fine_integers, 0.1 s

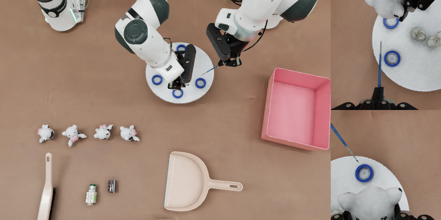R 445 81 206, -6 41 -91, 97 -18 -14, 52. L 405 222 258, 6 -17 -98, -92 -39 1, 3. Camera 871 32 1047, -34 -2 -94, 0 100 -2
44463,8121,20631,-21486,-17334,-3094,5183,40507,22153,25843,25185,-16753,2137,339

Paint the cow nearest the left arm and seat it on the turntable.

44628,8879,20493,-24512,-15254,-3999,1225,37372,27614,25822,24950,-17507,1899,0
